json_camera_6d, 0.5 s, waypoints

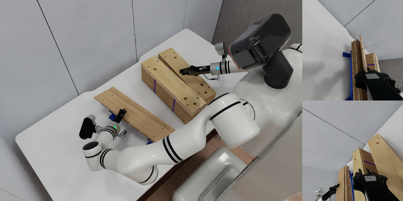R 157 -137 1155, -90 5 44, 44 20 88, 24. L -122 61 1051, 18 -34 92, 37 -85 -39, 17. Camera 1032, 0 -57 -82
{"right": {"position": [0.157, -0.137, 1.155], "rotation": [0.044, -0.980, 0.196, 0.437, 0.195, 0.878], "gripper": 0.024}, "left": {"position": [-0.122, 0.061, 1.051], "rotation": [-0.912, -0.408, 0.030, 0.366, -0.847, -0.386], "gripper": 0.017}}

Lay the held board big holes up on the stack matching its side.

{"right": {"position": [0.157, -0.137, 1.155], "rotation": [0.045, -0.980, 0.196, 0.437, 0.196, 0.878], "gripper": 0.024}, "left": {"position": [-0.118, 0.042, 1.038], "rotation": [-0.907, -0.420, 0.021, 0.383, -0.845, -0.372], "gripper": 0.000}}
